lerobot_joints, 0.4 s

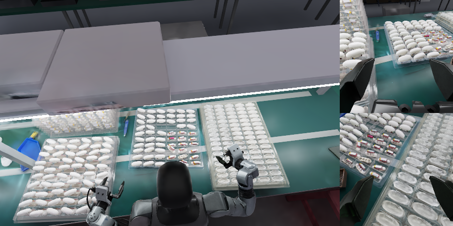R joints -9 -46 -47 -39 8 81 77, 240 -268 198, 72 35 -60, 40 -92 -6, 82. L joints 12 19 80 -41 -23 49 -82, 153 288 195, 91 -32 -27, -33 -94 1, 82. Camera -89 20 1079, 57 -3 -82, -9 -100 -3
{"right_j1.pos": -9.1, "right_j2.pos": -45.6, "right_j3.pos": -47.4, "right_j4.pos": -39.2, "right_j5.pos": 7.8, "right_j6.pos": 81.1, "right_j7.pos": 76.7, "right_grip.pos": 100, "left_j1.pos": 12.0, "left_j2.pos": 18.5, "left_j3.pos": 79.5, "left_j4.pos": -40.7, "left_j5.pos": -22.9, "left_j6.pos": 49.3, "left_j7.pos": -82.4, "left_grip.pos": 100}

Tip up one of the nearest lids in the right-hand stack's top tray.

{"right_j1.pos": -9.7, "right_j2.pos": -47.0, "right_j3.pos": -47.9, "right_j4.pos": -39.3, "right_j5.pos": 8.1, "right_j6.pos": 82.7, "right_j7.pos": 77.3, "right_grip.pos": 32, "left_j1.pos": 12.0, "left_j2.pos": 18.5, "left_j3.pos": 79.5, "left_j4.pos": -40.7, "left_j5.pos": -22.9, "left_j6.pos": 49.3, "left_j7.pos": -82.4, "left_grip.pos": 48}
